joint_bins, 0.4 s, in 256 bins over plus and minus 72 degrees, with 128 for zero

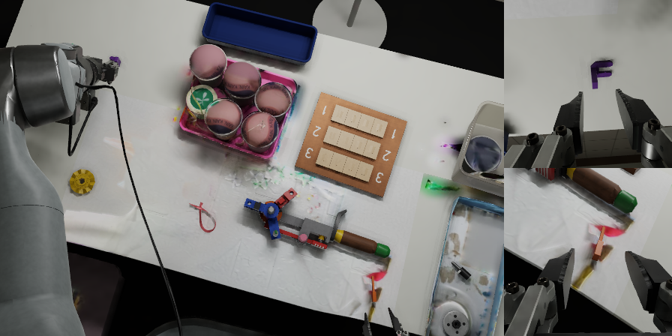R joints -92 42 -20 87 11 23 30, 197 -204 47, 78 29 -56, 48 -85 23, 47. L joints -18 -64 150 -56 19 8 -13, 561 475 68, 50 4 -87, -4 100 2, 28. Camera 142 42 1317, 22 6 -97, 26 -97 0

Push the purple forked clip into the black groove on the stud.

137 112 123 143 95 95 121 121 128 130 124 128 133 127 130 70
